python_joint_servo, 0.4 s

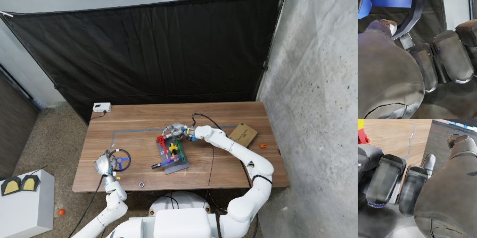R joints 8 -49 -71 -103 63 -26 13, 540 86 287, -43 85 -29, -80 -21 56, 29, tips -42 -145 232, -40 -182 233, -13 -144 130, 6 -146 130, 25 -150 123. L joints 102 62 -18 -157 2 74 35, 439 403 276, 69 7 -72, 44 75 49, 10, tips -32 152 232, -33 169 231, -12 143 138, 9 144 134, 28 149 125. Camera -86 2 1391, 56 -1 -83, -4 -100 -2
right.servo_j([0.138, -0.859, -1.239, -1.799, 1.094, -0.446, 0.223])
right.gripper.move(0.029)
right.move_thumb(-0.042, -0.145, 0.232)
right.move_index(-0.040, -0.182, 0.233)
right.move_middle(-0.013, -0.144, 0.130)
right.move_ring(0.006, -0.146, 0.130)
right.move_little(0.025, -0.150, 0.123)
left.servo_j([1.786, 1.075, -0.309, -2.747, 0.033, 1.287, 0.604])
left.gripper.move(0.010)
left.move_thumb(-0.032, 0.152, 0.232)
left.move_index(-0.033, 0.169, 0.231)
left.move_middle(-0.012, 0.143, 0.138)
left.move_ring(0.009, 0.144, 0.134)
left.move_little(0.028, 0.149, 0.125)

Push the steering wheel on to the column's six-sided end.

right.gripper.move(0.031)
right.move_index(-0.039, -0.182, 0.233)
left.servo_j([1.473, 1.120, 0.006, -2.770, 0.026, 1.387, 0.717])
left.gripper.move(0.000)
